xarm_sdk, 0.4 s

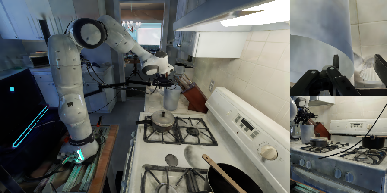R 513 409 193, 18 50 -85, -96 26 -6, 49. Camera 348 -495 582, 1 89 -46, 100 -1 0
arm.set_servo_cartesian([512.6, 409.2, 193.1, -176.1, 31.9, -103.0])
arm.set_gripper_position(501)

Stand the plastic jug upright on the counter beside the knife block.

arm.set_servo_cartesian([516.7, 417.0, 187.1, -175.6, 32.1, -102.5])
arm.set_gripper_position(0)
